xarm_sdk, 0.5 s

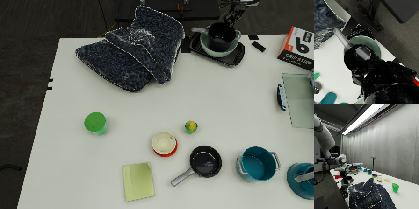R 407 268 110, 4 -6 -100, -64 76 -7, 5. Camera 1139 -56 821, -45 0 -89, 2 100 -1
arm.set_servo_cartesian([406.8, 267.6, 110.0, -176.1, -0.5, -139.9])
arm.set_gripper_position(52)

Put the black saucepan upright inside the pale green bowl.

arm.set_servo_cartesian([407.7, 267.3, 92.7, -176.0, -0.3, -140.0])
arm.set_gripper_position(1)
